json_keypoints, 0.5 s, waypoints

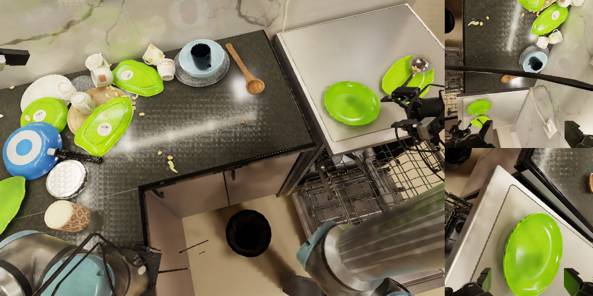R 540 -425 91, 47 42 -78, 54 56 62, 88. L 320 302 560, 61 -39 -69, 76 55 36, 88. Camera 77 -10 771, 41 10 -91, 11 -99 -6
{"right": {"points": [483.8, -475.4, 184.7, 510.4, -455.5, 57.5, 569.0, -395.2, 124.7]}, "left": {"points": [247.6, 349.7, 642.4, 361.3, 331.7, 578.9, 279.6, 273.0, 540.5]}}

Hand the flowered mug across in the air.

{"right": {"points": [532.3, -313.7, 180.6, 521.5, -275.2, 55.4, 587.3, -214.1, 114.7]}, "left": {"points": [247.6, 349.6, 642.4, 361.3, 331.6, 578.8, 279.7, 272.9, 540.5]}}
